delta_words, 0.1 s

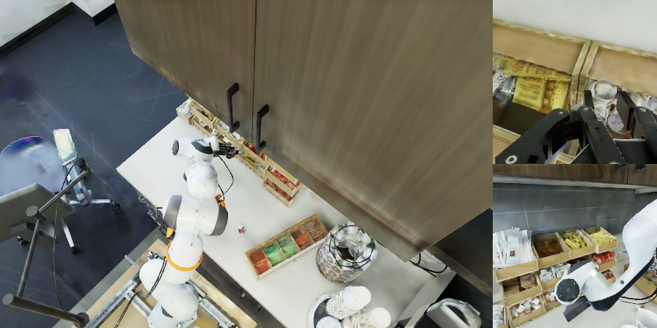R -55 1646 925, 70 64 31, -62 33 71, 31. Camera 1722, 0 89 46, 100 0 0

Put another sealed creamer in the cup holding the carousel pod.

R right 10 down 6 away 10 tipaway 0 open 1
